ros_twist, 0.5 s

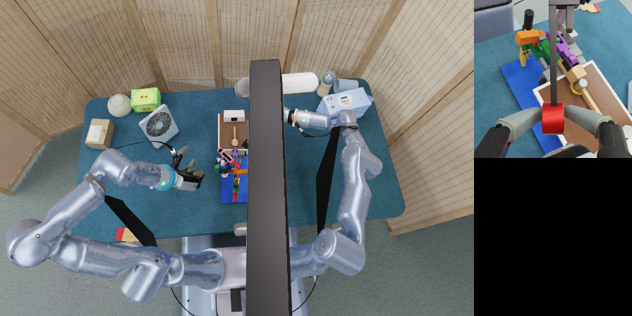R 448 -74 273, -44 56 -70, 55 79 27, 19, tips 3 77 130, 5 121 137, -7 87 84, -25 86 81, -44 91 80. L 330 144 387, 91 -35 -21, -27 -14 -95, 54, tips -1 57 138, 0 132 146, 11 83 87, 29 84 82, 48 90 80. Camera -38 22 1253, 37 -2 -93, -8 -100 -1

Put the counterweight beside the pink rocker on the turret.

right_twist: {linear: {x: 0.017, y: 0.110, z: 0.047}, angular: {x: 0.10, y: 0.24, z: -0.01}}
right_gripper: {position: 0.000}
right_thumb: {thumb_x: 0.000, thumb_y: 0.000, thumb_z: 0.000}
right_index: {index_x: 0.000, index_y: 0.000, index_z: 0.000}
right_middle: {middle_x: 0.000, middle_y: 0.000, middle_z: 0.000}
right_ring: {ring_x: 0.000, ring_y: 0.000, ring_z: 0.000}
right_little: {little_x: 0.000, little_y: 0.000, little_z: 0.000}
left_twist: {linear: {x: 0.007, y: 0.009, z: -0.012}, angular: {x: 0.31, y: -0.19, z: 0.08}}
left_gripper: {position: 0.046}
left_thumb: {thumb_x: 0.000, thumb_y: 0.005, thumb_z: 0.000}
left_index: {index_x: 0.000, index_y: -0.005, index_z: -0.001}
left_middle: {middle_x: 0.000, middle_y: 0.000, middle_z: 0.000}
left_ring: {ring_x: 0.000, ring_y: 0.000, ring_z: 0.000}
left_little: {little_x: 0.000, little_y: 0.000, little_z: 0.000}
